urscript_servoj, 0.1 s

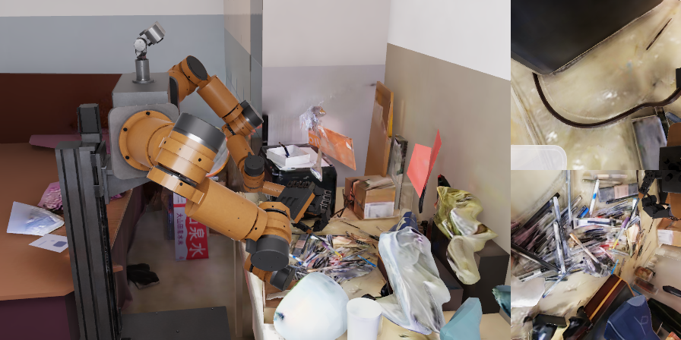R joints 146 -81 -42 53 -60 -103 -37, 453 -75 222, 55 38 -74, -81 4 -58, 24, tips -97 -80 142, -87 -102 145, -62 -118 142, -37 -90 42, -19 -109 33. L joints -130 -82 -19 60 54 -50 87, 540 144 31, 1 11 -99, 98 17 3, 20, tips -98 82 141, -85 99 142, -59 113 140, -37 90 42, -18 109 35. Camera 32 -1706 984, 13 93 -34, 99 -14 0
servoj([2.5505, -1.4185, -0.7316, 0.9260, -1.0534, -1.7993, -0.6527]) # right
rq_move(214) # right
set_thumb([-0.097, -0.080, 0.142]) # right
set_index([-0.087, -0.102, 0.145]) # right
set_middle([-0.062, -0.118, 0.142]) # right
set_ring([-0.037, -0.090, 0.042]) # right
set_little([-0.019, -0.109, 0.033]) # right
servoj([-2.2626, -1.4311, -0.3282, 1.0394, 0.9407, -0.8690, 1.5102]) # left
rq_move(222) # left
set_thumb([-0.098, 0.082, 0.141]) # left
set_index([-0.085, 0.099, 0.142]) # left
set_middle([-0.059, 0.113, 0.140]) # left
set_ring([-0.037, 0.090, 0.042]) # left
set_little([-0.018, 0.109, 0.035]) # left

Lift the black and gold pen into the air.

rq_move(215) # right
set_thumb([-0.098, -0.080, 0.142]) # right
set_index([-0.087, -0.103, 0.145]) # right
set_little([-0.019, -0.109, 0.034]) # right
servoj([-2.2632, -1.4256, -0.3312, 1.0421, 0.9249, -0.8691, 1.5150]) # left
rq_move(219) # left
set_thumb([-0.098, 0.081, 0.142]) # left
set_index([-0.086, 0.102, 0.144]) # left
set_middle([-0.061, 0.116, 0.141]) # left
set_ring([-0.037, 0.091, 0.042]) # left
set_little([-0.018, 0.109, 0.036]) # left
